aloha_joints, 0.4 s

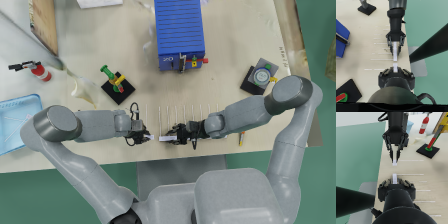R joints 35 67 -117 112 80 2 3, 290 77 26, -3 64 -77, 100 -2 -5, 33. L joints 121 58 -41 -117 -66 4 13, 297 158 63, -7 -37 -93, -100 4 6, 19. Camera 109 85 1492, 20 -1 -98, -8 -100 0
[2.111, 1.016, -0.722, -2.040, -1.147, 0.064, 0.229, 0.21, 0.605, 1.171, -2.049, 1.954, 1.390, 0.036, 0.052, 0.37]

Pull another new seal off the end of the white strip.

[2.091, 1.011, -0.720, -2.051, -1.152, 0.067, 0.237, 0.00, 0.641, 1.129, -2.053, 1.984, 1.383, 0.028, 0.033, 0.38]
